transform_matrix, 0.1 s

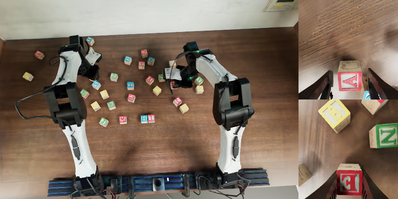R 434 -101 36, -2 40 -92, 100 3 0, 29. L 499 295 30, 12 -6 -99, -39 -92 1, 49. Camera 22 31 908, 36 -1 -93, -4 -100 -1
right matrix: -0.028 0.999 -0.016 0.434 0.915 0.032 0.403 -0.101 0.403 -0.004 -0.915 0.036; gripper: 0.029
left matrix: 0.915 -0.386 0.116 0.499 -0.381 -0.923 -0.059 0.295 0.130 0.009 -0.992 0.030; gripper: 0.049

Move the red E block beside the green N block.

right matrix: -0.022 0.999 -0.025 0.432 0.916 0.030 0.400 -0.101 0.401 -0.014 -0.916 0.028; gripper: 0.014
left matrix: 0.915 -0.388 0.112 0.500 -0.384 -0.922 -0.058 0.294 0.126 0.010 -0.992 0.025; gripper: 0.050
